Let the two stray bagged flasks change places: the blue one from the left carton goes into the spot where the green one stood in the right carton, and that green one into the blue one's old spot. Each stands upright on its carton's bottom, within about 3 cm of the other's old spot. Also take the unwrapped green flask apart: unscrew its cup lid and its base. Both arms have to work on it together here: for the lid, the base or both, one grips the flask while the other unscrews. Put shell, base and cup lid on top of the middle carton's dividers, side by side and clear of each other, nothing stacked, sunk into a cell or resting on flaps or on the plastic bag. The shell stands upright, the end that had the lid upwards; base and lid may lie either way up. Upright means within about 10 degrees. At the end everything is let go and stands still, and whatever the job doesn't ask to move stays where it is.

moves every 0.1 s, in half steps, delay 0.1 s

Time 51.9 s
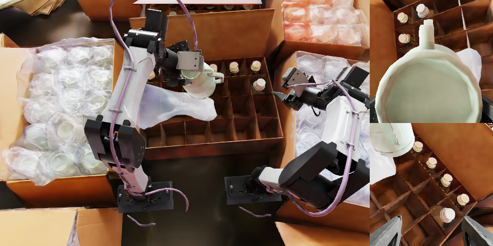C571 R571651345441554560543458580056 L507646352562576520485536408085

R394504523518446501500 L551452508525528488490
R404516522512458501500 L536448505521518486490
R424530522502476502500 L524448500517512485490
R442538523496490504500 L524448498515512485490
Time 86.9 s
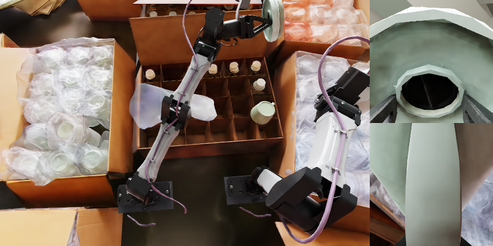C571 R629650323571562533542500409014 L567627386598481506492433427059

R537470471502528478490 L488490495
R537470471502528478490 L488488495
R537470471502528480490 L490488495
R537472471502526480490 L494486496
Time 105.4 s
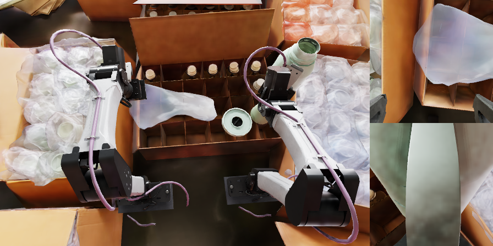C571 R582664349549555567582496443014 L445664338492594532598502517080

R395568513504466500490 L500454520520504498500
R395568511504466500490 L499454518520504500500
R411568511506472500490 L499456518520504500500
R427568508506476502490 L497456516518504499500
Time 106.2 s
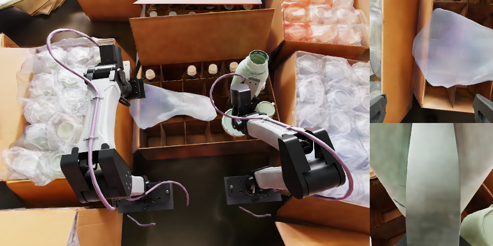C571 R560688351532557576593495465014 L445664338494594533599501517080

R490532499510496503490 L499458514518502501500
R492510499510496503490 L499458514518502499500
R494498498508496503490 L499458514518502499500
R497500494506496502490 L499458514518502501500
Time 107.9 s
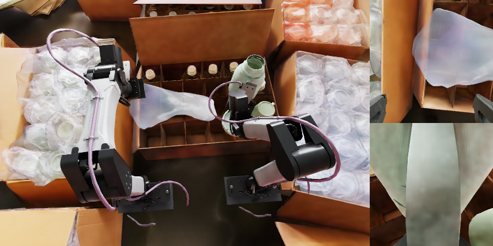C571 R559693351530554578594497466014 L445664338494594533599501517080

R496498498 L499458514518502499500
R496496502 L499458514518502499500
R498496502 L499458514518502501500
R498496502 L497458514518502501500
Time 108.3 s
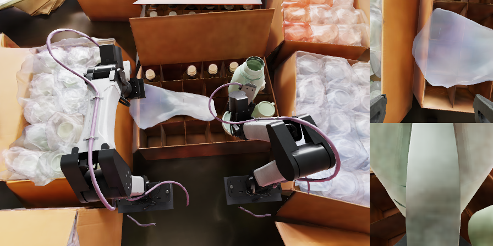C571 R559693351530554578594497466014 L445664338494594533599501517080

L497458514518502501500
L499458514518502499500
L499458514518502499500
L499458514518502501500
R498514500502500498490 L497458514518502501500
R498528500 L499458514518502501500
R500542498 L499458514518502501500
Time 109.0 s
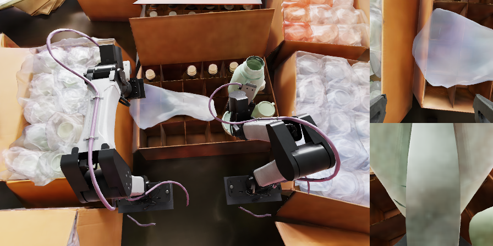C571 R559694352529553580594498467014 L445664338494594533599501517080

R502546498500502496490 L499458514518502499500
R502538500 L499458514518502499500
R500530504506504498490 L499458514518502501500
R502526504506504498490 L497458514518502501500
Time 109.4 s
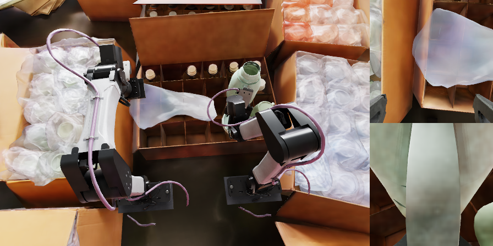C571 R558702351529555578595496468014 L445664338494594533599501517080

R504528504506504498490 L497458514518502501500
R508522501 L499458514518502499500
R508518495 L499458514518502501500
R509514491 L497458514518502501500
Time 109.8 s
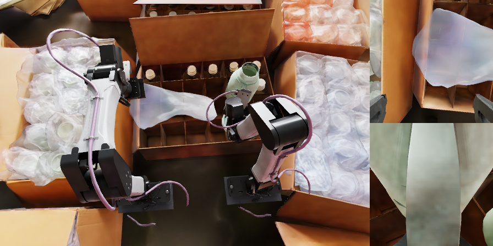C571 R558703352529551581595498468014 L445664338494594533599501517080

R509514491494504498490 L497458514518502501500
R509514491494504498540 L499458514518502499500
R509514491494504498540 L499458514518502499500
R509516491494504498533 L499458514518502501500
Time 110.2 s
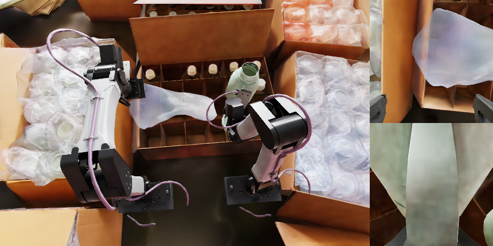C571 R558702353528550582595500467051 L445664338494594533599501517080

R509522487490504495500 L497458514518502501500
R509526485488504495500 L499458514518502501500
R509528483486504495500 L499458514518502501500
R509530483486502495500 L499458514518502499500
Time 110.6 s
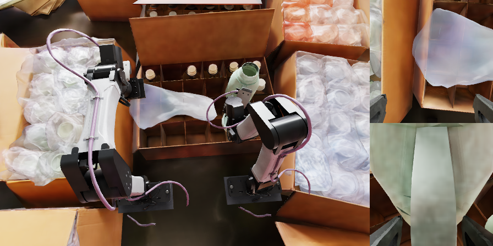C571 R558701354529548583594501467055 L445664338494594533599501517080

R509530483486502495500 L499458514518502499500
R510530481486502495500 L499458514518502501500
R510532481484502495500 L497458514518502501500
R510534479484502495500 L497458514518502501500
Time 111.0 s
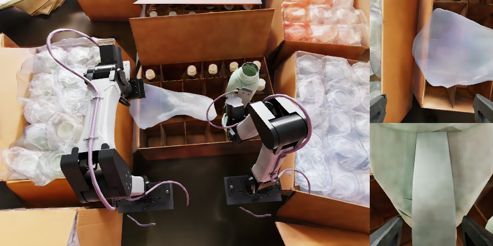C571 R558701354529547583594501467055 L445664338494594533599501517080

R510534479482502495500 L499458514518502499500
R505524464482502495500 L499458514518502499500
R500512452482502495500 L499458514518502501500
R493498435482502495500 L497458514518502501500
R494488425482504495500 L497458514518502501500
R500482426480506494500 L499458514518502501500
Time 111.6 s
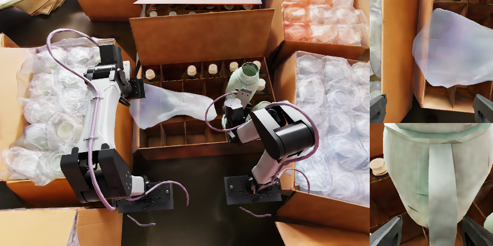C571 R553693349526545586595503469055 L445664338494594533599501517080

R508482428477508492500 L499458514518502501500
R515460435475508490500 L499458514518502499500
R519444439471508488500 L499458514518502499500
R518418447471508488500 L499458514518502499500
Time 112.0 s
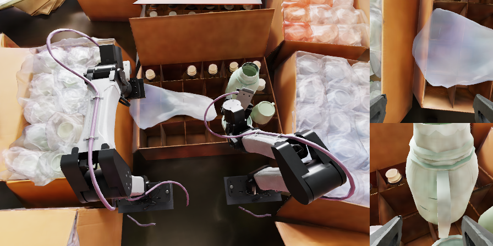C571 R552680344525543587595506469055 L445664338494594533599501517080

R516406451469506485500 L499458514518502501500
R518424447465506483500 L497458514518502501500
R521448445461506481500 L497458514518502501500
R522482450461506481500 L499458514518502501500
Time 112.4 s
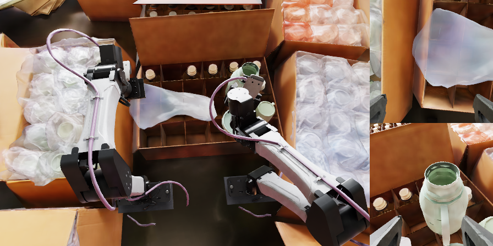C571 R550655343525541588595509469055 L445664338494594533599501517080

R522498456463506481500 L499458514518502501500
R523518462469506483500 L499458514518502499500
R521526468473504486500 L499458514518502499500
R518528473479504488500 L499458514518502501500
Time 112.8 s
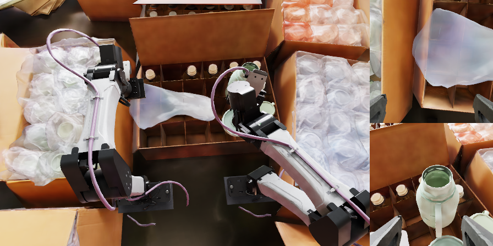C571 R551651340527547584595503468055 L445664338494594533599501517080

R516524477483504491500 L497458514518502501500
R514518481485504493500 L499458514518502501500
R514518481487504493500 L499458514518502499500
R513516483487504493500 L499458514518502499500
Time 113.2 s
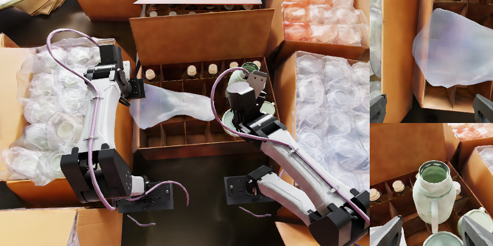C571 R552652339528549583595501468055 L445664338494594533599501517080

R513516483487504493500 L499458514518502501500
R513516483487504493500 L497458514518502501500
R511516483487504493500 L497458514518502501500
R511516483487504493500 L499458514518502501500
R511514485489504493500 L499458514518502501500
R513514485489504493500 L499458514518502499500
R513514485489504493500 L499458514518502499500
R511514485489504493500 L499458514518502499500
R511514485489504493500 L499458514518502501500
R511514485489504493500 L497458514518502501500
R513514485488504495500 L497458514518502501500
R513514485488504495500 L499458514518502501500
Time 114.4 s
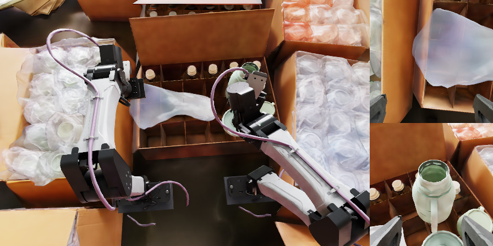C571 R552653339528549583595500467055 L445663338494594533599501517080

R511514485488504495500 L499458514518502501500
R511512487488504495500 L499458514518502499500
R511510487488502495500 L499458514518502499500
R511510489491502493500 L499458514518502501500
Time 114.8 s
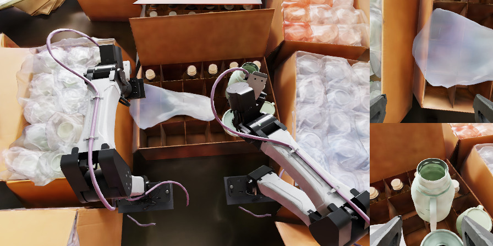C571 R552653339528550582594500467055 L445663338494594533599501517080

R509512489491502493500 L497458514518502501500
R509512489491502493500 L499458514518502501500
R511512489491502493500 L499458514518502499500
R511512489491502493500 L499458514518502499500
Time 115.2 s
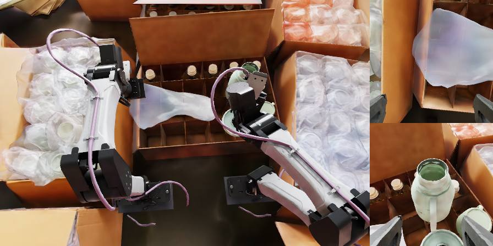C571 R552653339529549582594500467055 L445663338494594533599501517080

R509512489491502493500 L499458514518502501500
R509512489490502495500 L499458514518502501500
R509512489491502493500 L497458514518502501500
R509512489491502493500 L499458514518502499500
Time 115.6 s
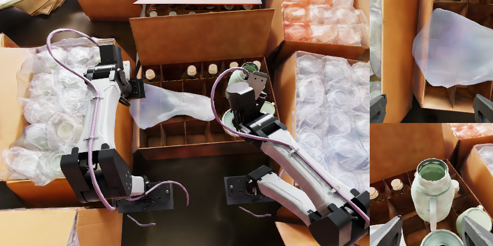C571 R552653339529549582594500467055 L445663338494594533599501517080

R511512489491502493500 L499458514518502499500
R509512489490502495500 L497458514518502501500
R509512489490502495500 L497458514518502501500
R509512489490502495500 L497458514518502501500
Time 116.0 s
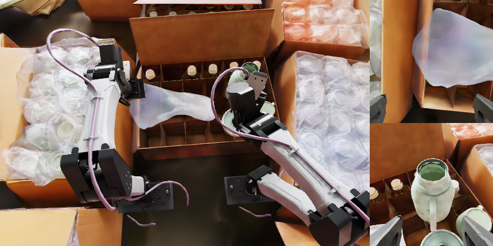C571 R552653339529549582594500467055 L445663338494594533599501517080

done
